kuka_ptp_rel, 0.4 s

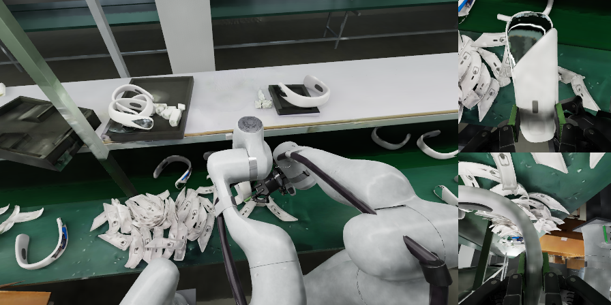R joints 23 -13 -20 -152 58 119 38, 367 -80 225, -9 78 -62, -96 -23 -14, 20. L joints 57 -70 -68 -119 -61 94 -8, 427 -59 339, 22 3 -97, 17 -99 1, 46. Camera -81 21 1073, 64 -4 -76, -10 -99 -3

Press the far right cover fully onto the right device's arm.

R: GRIP(0.1)
L: PTP_REL {A1 0.21, A2 0.11, A3 -0.17, A4 0.38, A5 0.25, A6 -0.06, A7 -0.08}
L: GRIP(61.3)
